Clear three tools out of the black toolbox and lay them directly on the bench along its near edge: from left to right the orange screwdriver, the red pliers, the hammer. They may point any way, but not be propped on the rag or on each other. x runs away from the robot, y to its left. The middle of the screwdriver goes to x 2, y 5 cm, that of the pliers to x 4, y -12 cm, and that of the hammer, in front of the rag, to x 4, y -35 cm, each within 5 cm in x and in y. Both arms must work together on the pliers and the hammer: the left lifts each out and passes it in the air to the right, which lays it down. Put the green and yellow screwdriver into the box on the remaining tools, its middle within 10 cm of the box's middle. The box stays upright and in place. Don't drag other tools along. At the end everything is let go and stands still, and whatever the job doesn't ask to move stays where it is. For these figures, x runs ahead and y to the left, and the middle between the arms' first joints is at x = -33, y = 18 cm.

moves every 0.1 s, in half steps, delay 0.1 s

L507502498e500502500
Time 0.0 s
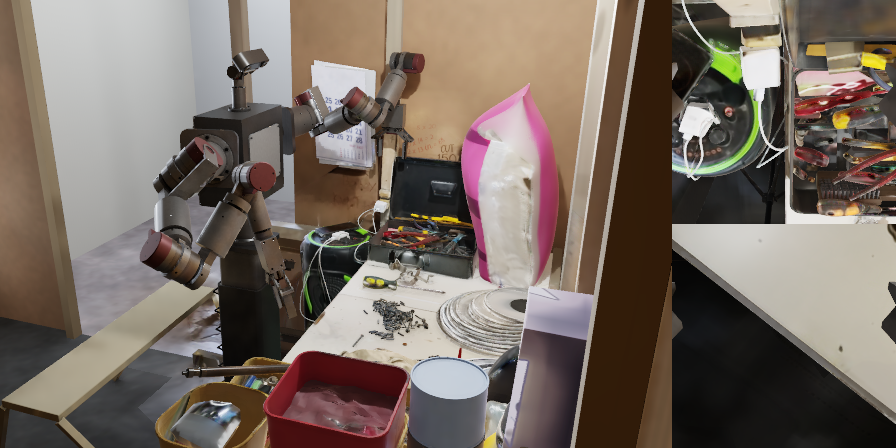C520 R473686598526596489534480408082e423641567 L552646823499600502593501463082e532595776

L526506490501504496500e498512496
R502498497 L549512478500510490500e498524496
L566520463498514486500e498534493
L574526449497516488500e498540493
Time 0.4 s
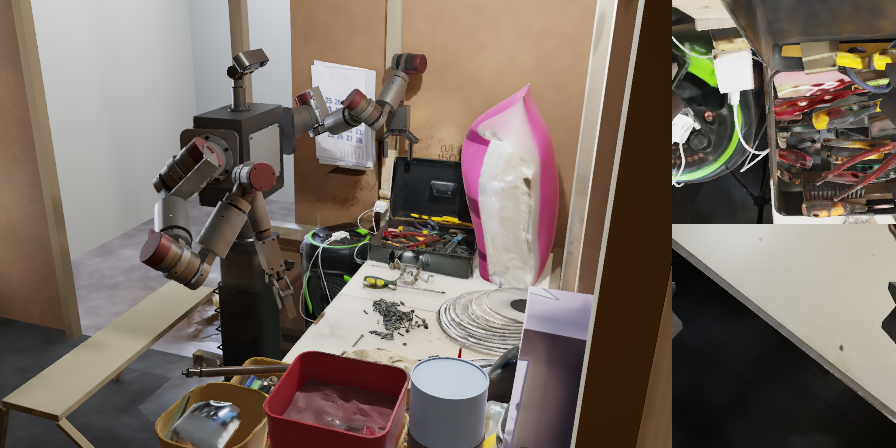C520 R473686598526596489534480408082e423641567 L561648818506600500591495459082e532598776

L574530436494520488500e497544495
L566536424492522491500e495546493
L552538419492522494500e494546495
L538538420491522498500e493544497
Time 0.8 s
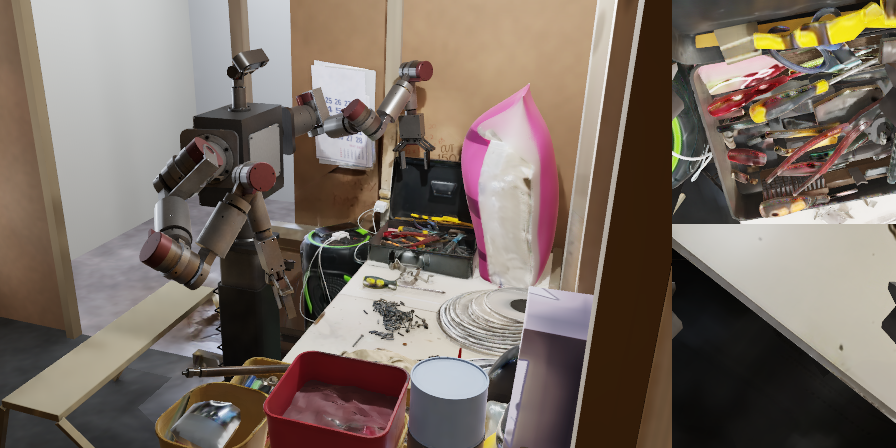C520 R473686598526596489534480408082e423641567 L575655804513599493584485448082e532606775

L525536428492520501500e494536498
L513528442493514502500e494530498
L504518463497508500500e494520498
L500508484e495510496
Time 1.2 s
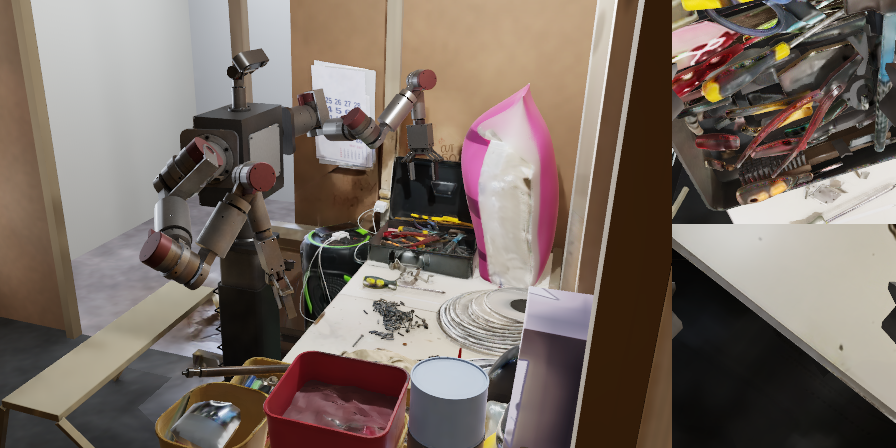C520 R473686598526596489534480408082e422641567 L579660792512598487578483440082e531612775

L498504496
hold
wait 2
L504502498e500504500
L518504497504504495500e502514504
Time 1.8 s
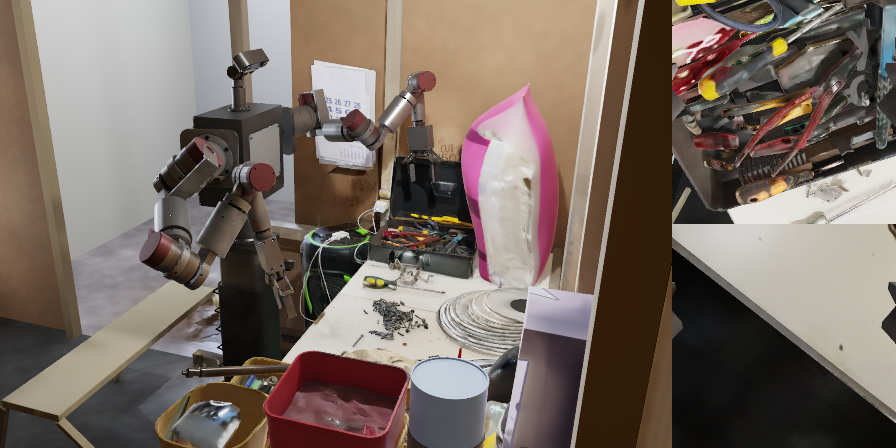C520 R473686597526596489534480408082e422641567 L580660791512598487578483439082e531615775

L532506495506508489500e502528507
L542512490510510485500e500542510
L545518482512514484500e499552514
L542526473514520486500e498558519
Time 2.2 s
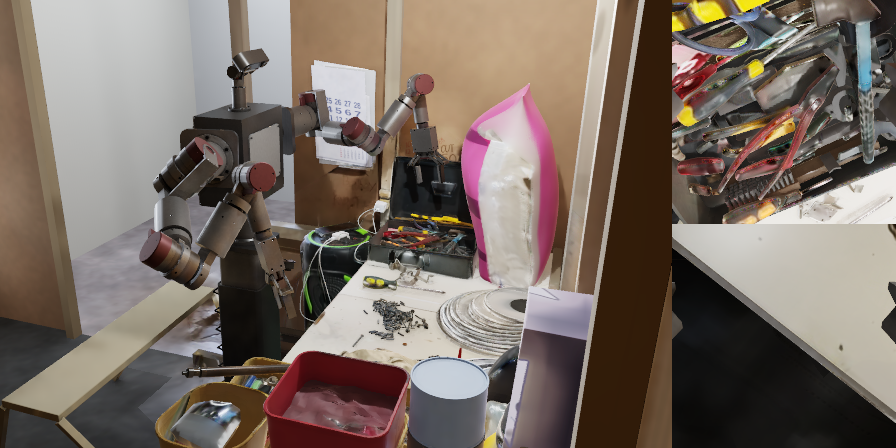C520 R473686597526596489534480408082e422641567 L587662789521597492572479434082e531621777

L534534463516524487500e494562521
L522544453516528490500e490566522
L502556446517530495500e487564523
L487568443517530501500e484560523
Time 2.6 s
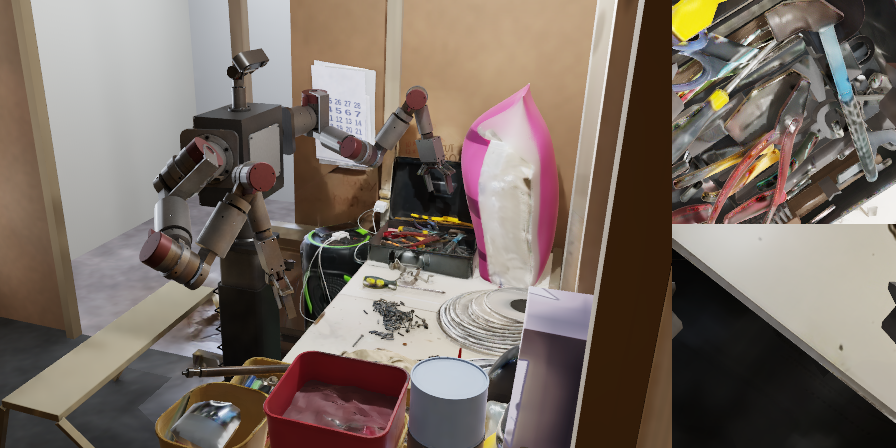C520 R473686597526596489534480408082e422641567 L593669779528596498556482419082e529633781

L471576446515528504500e484556523
L462576452512526507500e483550522
L459570462511522509500e483538517
L464556474508516509500e487528513
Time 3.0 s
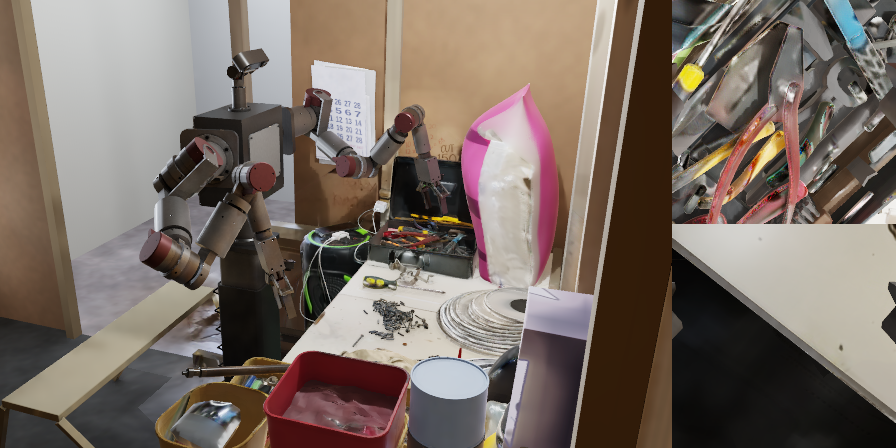C520 R473686597526596489534480408082e422641567 L586683769524597502541491409082e526642785

L476536486505510507500e492516507
L489514494e498506503
L497504498
hold
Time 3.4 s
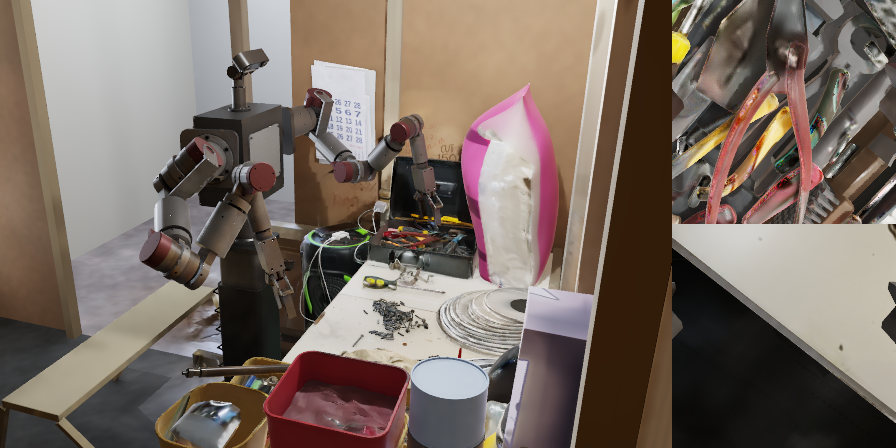C520 R473686597526596489534480408082e422641567 L583688767521598503537494407082e525645786

hold
hold
L503512500500498500460
L506524499501498498460
L503520500502500501469
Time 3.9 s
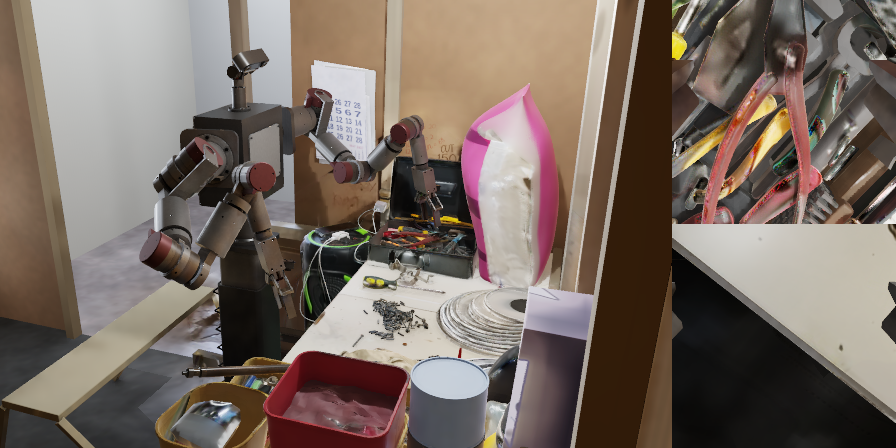C520 R473686597526596489534480408082e422641567 L584690767522598503538495408048e525646787

L503520500502500501488e509510517
L507524498e510512523
L506520502
L503518502
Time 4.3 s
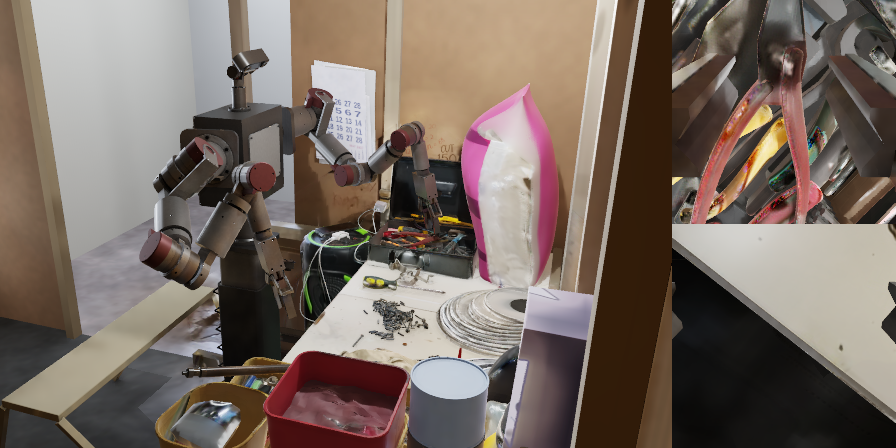C520 R473686597526596489534480408082e422641567 L585694767521598504538495408041e525648789

L504524501
L504524501
L504518501e510510523
L502514501e513508526
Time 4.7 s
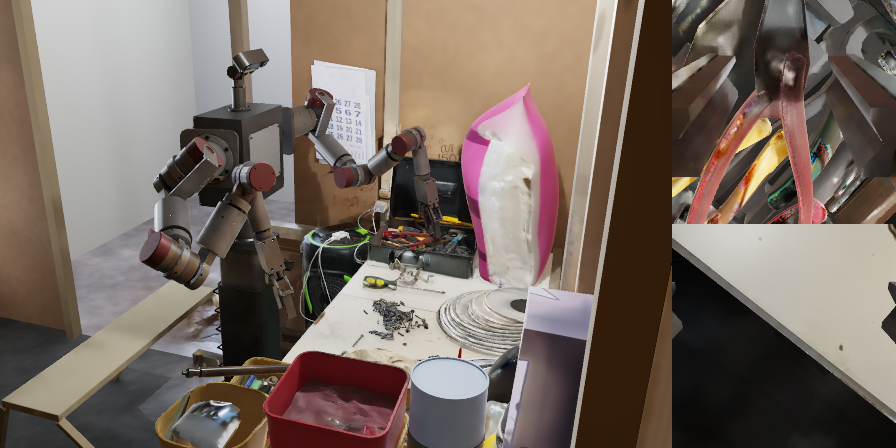C520 R473686597526596489534480408082e422641567 L586698766521598503538495408041e525650791

L503512505
L502506501500500500460
L500502500500500500460
L500500500500500500471
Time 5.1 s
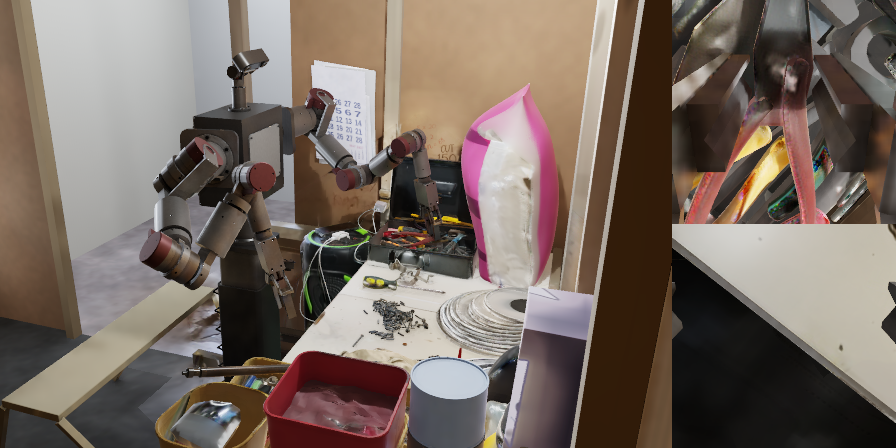C520 R473686597526596489534480408082e422641567 L586699767521598504538495408025e527651794

L500500500500500500475
L500500500500500500475
L500500500500500500475
L500480500
L500460500
L500430497
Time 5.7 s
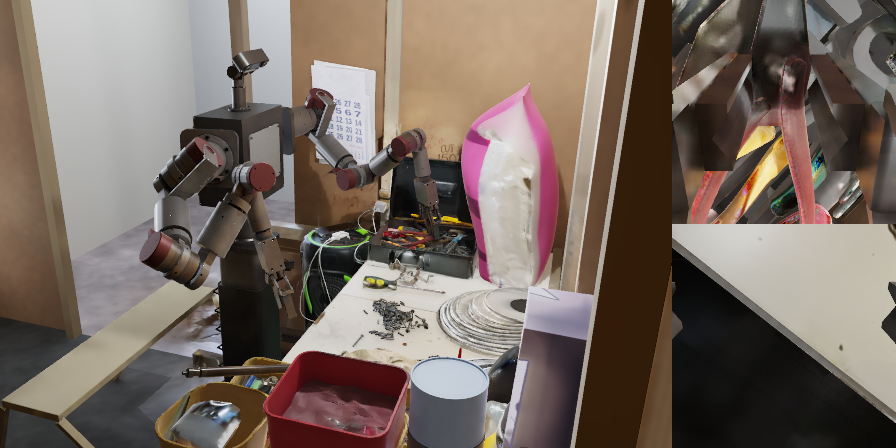C520 R473686597526596489534480408082e422641567 L586696767521598504538496408025e528648793

L498410493e535448492
L487404474e529440483
L476408463
L483446471
